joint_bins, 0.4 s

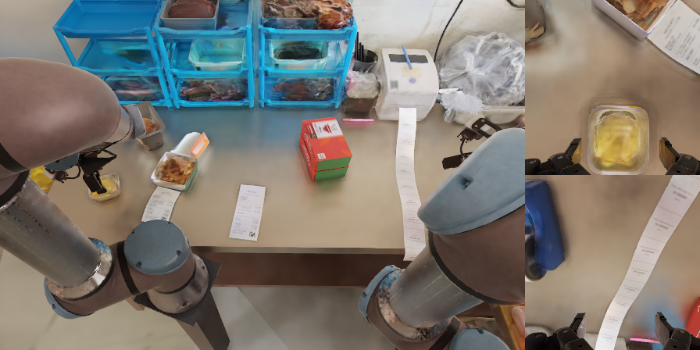R joints 62 -97 134 -145 -64 -52, 498 -278 173, 46 27 -84, -50 87 0, 79. L joints 134 -91 137 -136 -91 -89, 172 652 58, 0 0 -100, -72 -69 0, 87. Camera -200 -1 852, 56 22 -80, 36 -93 -1

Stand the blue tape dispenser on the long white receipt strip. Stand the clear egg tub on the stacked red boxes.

115 154 90 159 101 112 232 128 128 128 128 128 128 254
